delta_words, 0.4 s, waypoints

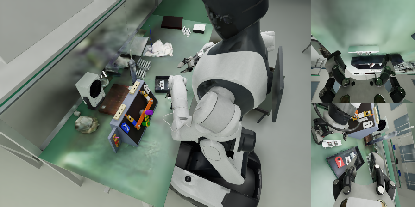R 169 794 922, -85 34 -41, -50 -77 39, 36. L 138 962 808, 5 95 31, -99 0 16, 113. Camera 995, 0 79 62, 100 0 0

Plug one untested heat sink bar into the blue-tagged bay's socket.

R right 0 open 1 L down 25 near 1 tipaway 0 open 1
